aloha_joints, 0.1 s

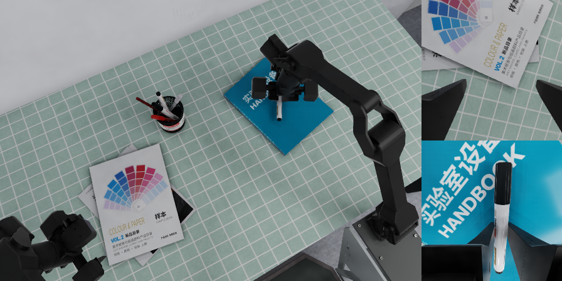R joints 6 138 119 -71 0 39, 461 -245 37, -1 0 -100, -53 -85 0, 13. L joints 25 117 101 -83 15 102, 339 405 117, -4 -30 -95, -97 -22 11, 86. Camera 230 121 908, 24 -13 -96, -49 -87 -1
[0.430, 2.044, 1.758, -1.453, 0.261, 1.784, 1.00, 0.112, 2.404, 2.069, -1.242, -0.002, 0.672, 0.15]

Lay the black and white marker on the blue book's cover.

[0.430, 2.044, 1.758, -1.453, 0.261, 1.784, 1.00, 0.112, 2.409, 2.058, -1.228, -0.002, 0.676, 0.08]
